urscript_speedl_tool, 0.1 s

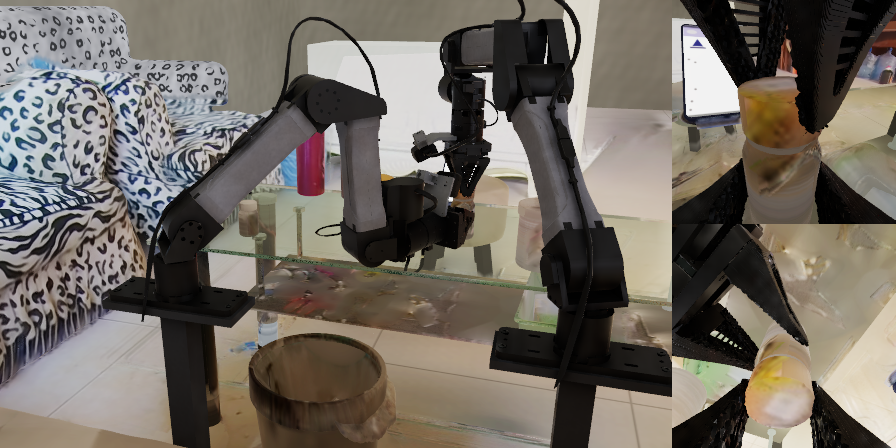R 234 314 1143, 1 100 -2, -8 2 100, 39. L 229 367 1137, 67 1 74, 74 -1 -67, 43. Camera 412, 0 32 95, 100 0 0

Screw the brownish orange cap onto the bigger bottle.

speedl(in_tool([-0.003, -0.004, 0.008, 0.03, 0.02, 0.47]), a=5) # right
rq_move(255) # right
speedl(in_tool([-0.004, -0.004, 0.001, -0.01, 0.00, -0.02]), a=5) # left
rq_move(255) # left
